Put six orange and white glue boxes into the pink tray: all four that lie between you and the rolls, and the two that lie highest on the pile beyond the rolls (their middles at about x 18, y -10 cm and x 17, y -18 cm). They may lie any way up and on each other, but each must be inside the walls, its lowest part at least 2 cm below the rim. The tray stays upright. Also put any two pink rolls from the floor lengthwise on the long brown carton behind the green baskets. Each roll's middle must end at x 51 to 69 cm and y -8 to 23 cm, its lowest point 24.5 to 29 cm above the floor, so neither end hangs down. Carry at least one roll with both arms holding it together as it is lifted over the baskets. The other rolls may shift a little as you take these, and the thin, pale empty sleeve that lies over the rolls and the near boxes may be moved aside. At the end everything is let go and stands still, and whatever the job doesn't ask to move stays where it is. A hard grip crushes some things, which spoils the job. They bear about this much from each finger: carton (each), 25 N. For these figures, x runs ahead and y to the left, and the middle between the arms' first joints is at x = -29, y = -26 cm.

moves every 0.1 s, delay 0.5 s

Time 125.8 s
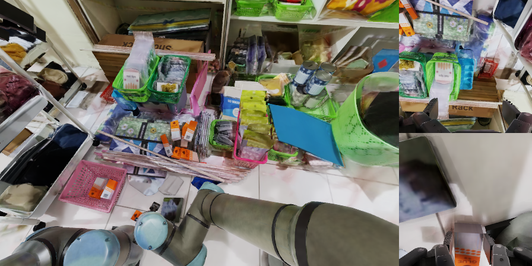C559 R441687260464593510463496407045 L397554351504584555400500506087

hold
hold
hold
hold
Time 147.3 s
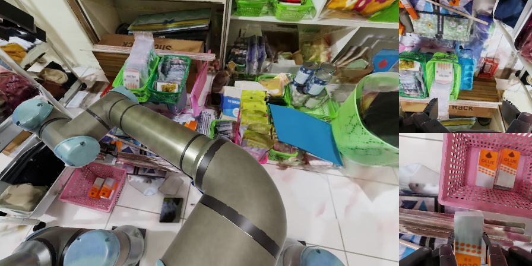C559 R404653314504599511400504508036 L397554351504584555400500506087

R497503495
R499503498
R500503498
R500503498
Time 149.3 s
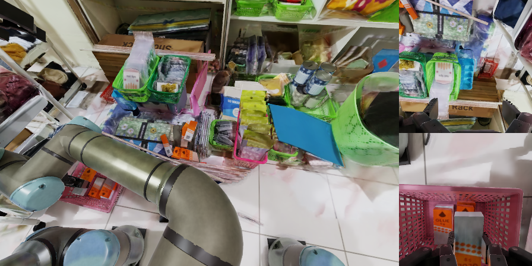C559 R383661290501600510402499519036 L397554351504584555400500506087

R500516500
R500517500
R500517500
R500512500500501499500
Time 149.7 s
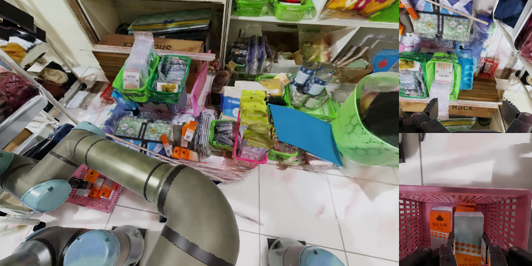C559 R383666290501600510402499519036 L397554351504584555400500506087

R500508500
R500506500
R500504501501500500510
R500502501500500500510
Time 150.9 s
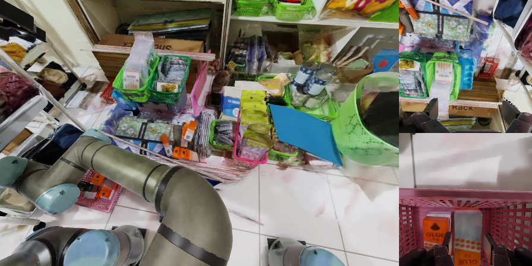C559 R383675290502600509402500519046 L397554351504584555400500506087

R501493501
R501487501
R501482500
R500484500
R501486500
R502485500
R504484499
R505484499
R507485499
R508485499
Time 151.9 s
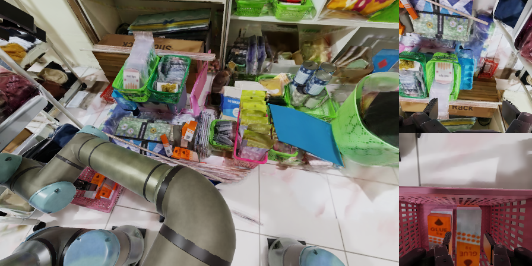C559 R383670290502600509402500519046 L397554351504584555400500506087

R509485498
R510485498
R510485498
R507489499
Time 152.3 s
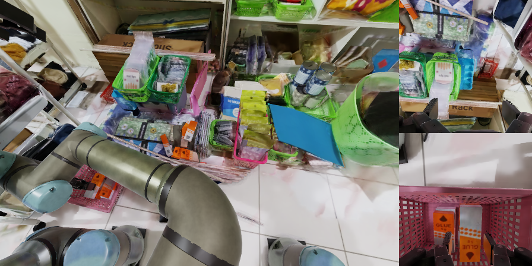C559 R385666289502600510402500519046 L397554351504584555400500506087

R503494499
R501498499
hold
hold
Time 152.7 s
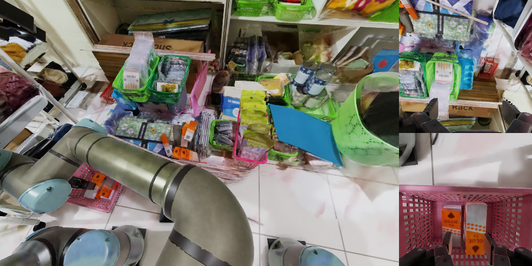C559 R388661289502600510402500519046 L397554351504584555400500506087

hold
hold
hold
hold
R506498508
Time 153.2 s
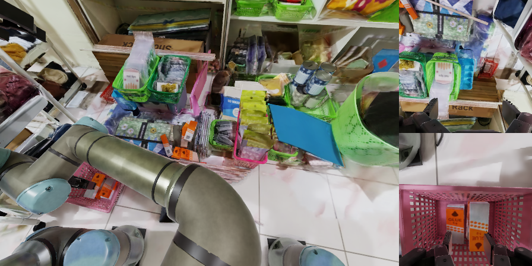C559 R389659289502600510402500519046 L397554351504584555400500506087

R523495531500500501500
R549490562500502502500
R577486587500503503500
R601483598500504503500
R621484597501503504500
R582491560501502502500
R588493550501502502500
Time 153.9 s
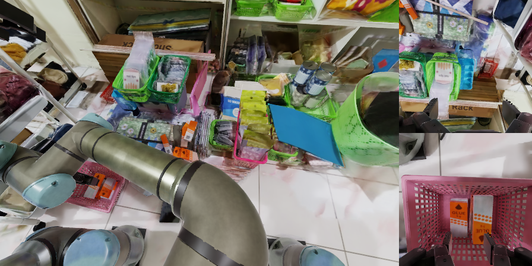C559 R394658295501600510402499519046 L397554351504584555400500506087

R599495545501503502500
R632496550502504503500
R613498531503503503500
R588501518503502502500
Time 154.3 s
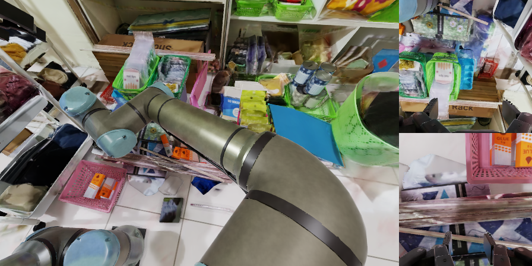C559 R430652328498599510403495524046 L397554351504584555400500506087

R555501509
R524501504
R505500501
hold
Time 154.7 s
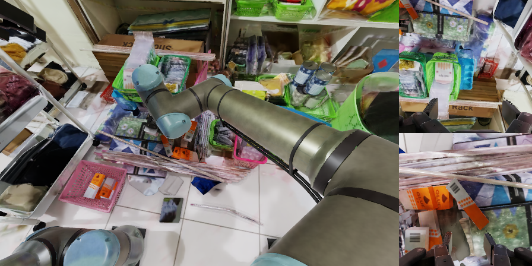C559 R468651344495599512404492527046 L397554351504584555400500506087

hold
hold
R499506501
R499511502
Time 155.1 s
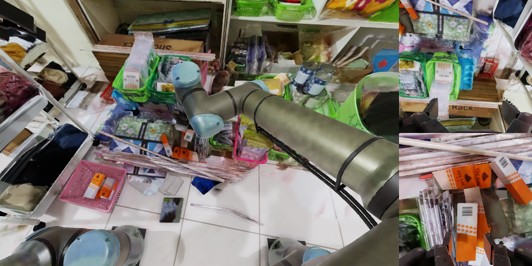C559 R486651348494599514404490528046 L397554351504584555400500506087

R499517502
R499517502
R499512501
R499510501
R500510501
R500512501
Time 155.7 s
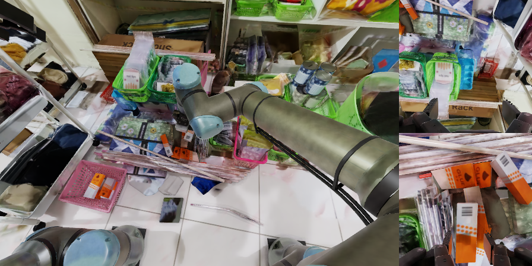C559 R486653348494599514404490528046 L397554351504584555400500506087

R500510501
R500507501
R500506501
R500504500
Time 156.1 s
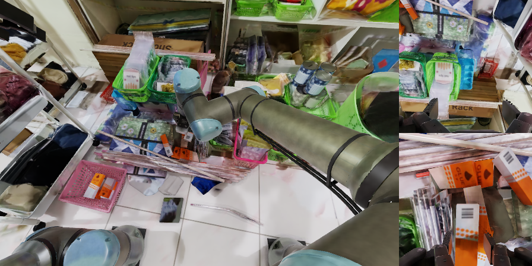C559 R486656349494599514404490528046 L397554351504584555400500506087

R500503500
R500501500500500500487
R500501500500500500487
R500501500500500500487
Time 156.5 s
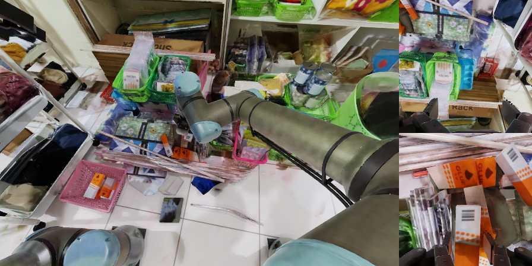C559 R486660349494599514404490528046 L397554351504584555400500506087

hold
hold
hold
hold
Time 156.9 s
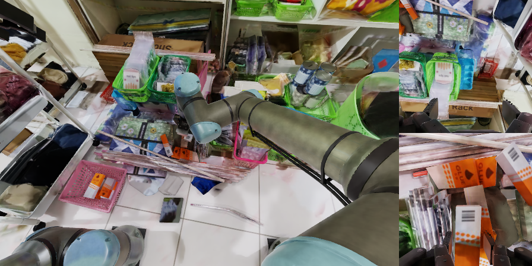C559 R486660349494599514404490528040 L397554351504584555400500506087

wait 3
R500497500
R500494499
R501490499
R500487499
R500484499
R500482499
R500481499
R500487500
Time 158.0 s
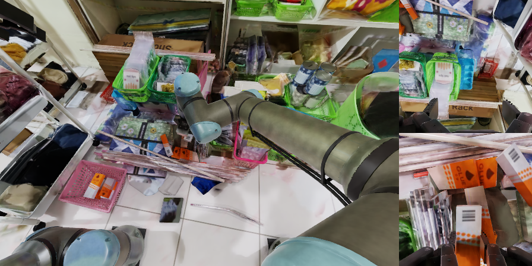C559 R486660349494599514404490528033 L397554351504584555400500506087

R500493500
R500497501
R500497500
R500497500
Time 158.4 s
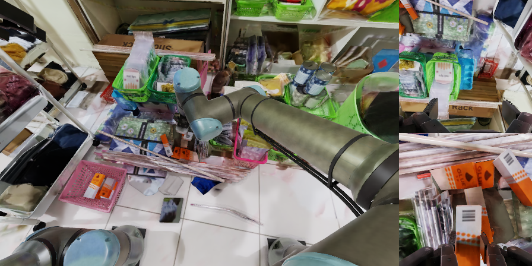C559 R486656348494599514404490528033 L397554351504584555400500506087

R500497500
R500499500
R499499501
hold
R492499500
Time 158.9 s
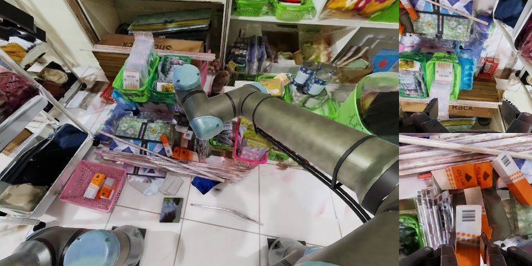C559 R486653348494599514404490528033 L397554351504584555400500506087

R471499495498499500500
R439498488496498500500
R409498477494497500500
R388499462493497499500
R376501445493496498500
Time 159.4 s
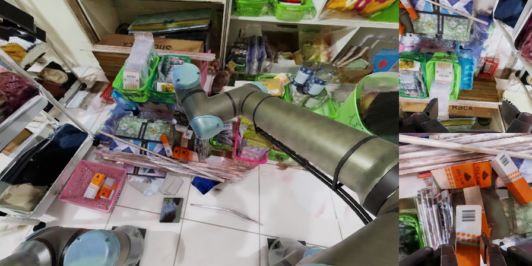C559 R486652348494599515404490528033 L397554351504584555400500506087

R371504428493496497500
R377507414494496497500
R391509407495496496500
R412510409496496496500
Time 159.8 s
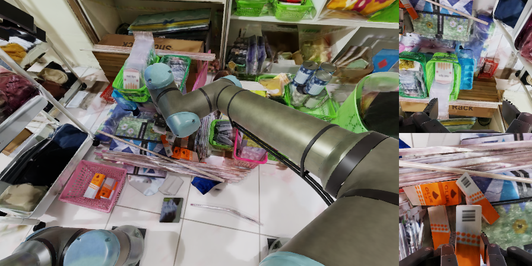C559 R463651342494599509404491526033 L397554351504584555400500506087

R435509423497497496500
R461507449498499497500
R483504476
R496503494
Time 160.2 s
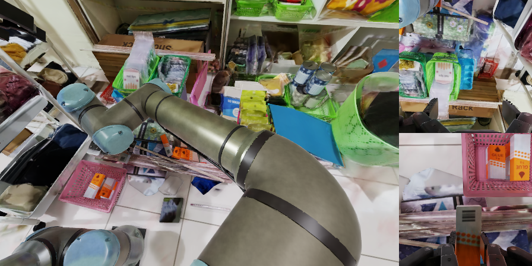C559 R418652316497600501402497522033 L397554351504584555400500506087

hold
hold
hold
R500507500
